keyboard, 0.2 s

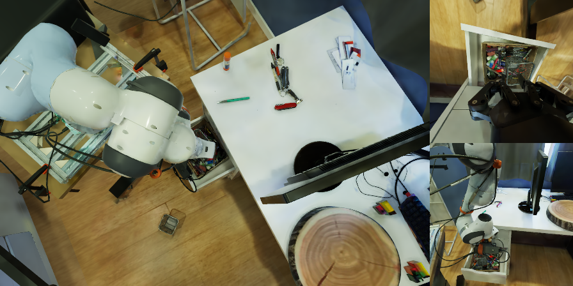R -74 1203 225, 6 99 15, -61 -8 79, 42. Camera 1038, 0 98 21, 100 0 0

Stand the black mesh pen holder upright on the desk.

> f1 x1
